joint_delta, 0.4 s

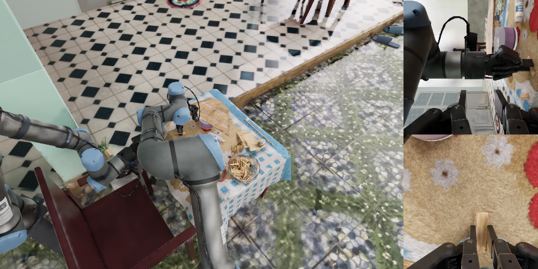R joints -53 -137 -69 -64 90 94, 690 -30 13, 0 0 -100, -85 -53 0, 16. L joints -119 -109 -125 -126 -104 269, 513 21 150, 96 -26 0, 0 0 -100, 37. Camera -53 -496 1087, 57 26 -78, 42 -91 0

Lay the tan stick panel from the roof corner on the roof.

R500515513471500500485 L500500500500500500499
